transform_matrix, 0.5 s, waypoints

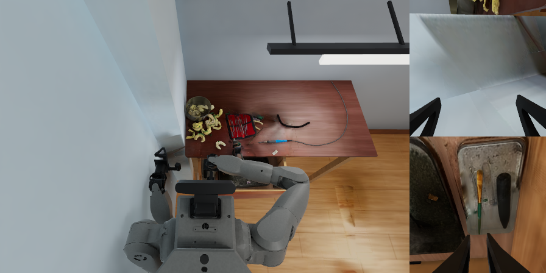R 428 -29 -59, 13 -2 -99, 10 99 0, 20. L 443 248 126, 92 -1 -39, -39 1 -92, 89. Camera 5 -11 1278, 43 2 -90, 2 -100 -2
right matrix: -0.986 0.101 0.131 0.428 0.100 0.995 -0.017 -0.029 -0.132 -0.004 -0.991 -0.059; gripper: 0.020
left matrix: -0.018 -0.388 0.921 0.443 -1.000 0.013 -0.014 0.248 -0.007 -0.921 -0.388 0.126; gripper: 0.089

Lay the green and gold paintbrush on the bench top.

right matrix: -0.985 0.102 0.140 0.436 0.101 0.995 -0.021 -0.029 -0.141 -0.006 -0.990 -0.114; gripper: 0.019
